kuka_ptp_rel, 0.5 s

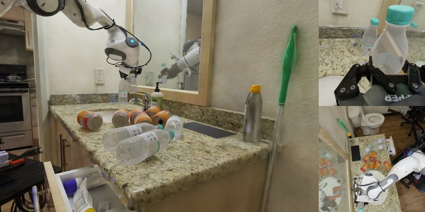R joints -39 42 28 -84 57 147 64, 828 -168 203, 72 46 -51, 63 -74 23, 62. Camera -294 -838 211, 92 38 -15, 38 -92 3

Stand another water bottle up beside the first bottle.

PTP_REL {A1 2.61, A2 7.35, A3 3.04, A4 4.32, A5 4.48, A6 2.71, A7 2.96}
GRIP(22.6)
